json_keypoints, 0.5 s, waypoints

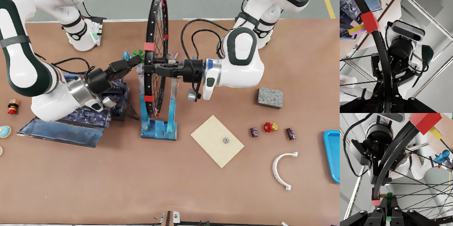R 455 -94 485, -51 86 8, -30 -9 -95, 10. L 489 -54 490, -8 -100 -1, 64 -6 77, 13. Camera 842 25 1062, -33 -2 -94, 0 100 -1
{"right": {"points": [515.5, -197.3, 475.2, 459.0, -93.1, 499.2, 450.1, -95.7, 471.1]}, "left": {"points": [498.6, 65.4, 490.4, 499.8, -55.1, 502.1, 478.7, -53.3, 476.9]}}

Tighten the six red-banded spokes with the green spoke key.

{"right": {"points": [509.5, -187.4, 475.9, 455.6, -81.8, 496.7, 449.5, -83.1, 477.7]}, "left": {"points": [509.4, 68.8, 483.8, 503.7, -51.4, 489.7, 490.4, -49.8, 474.6]}}
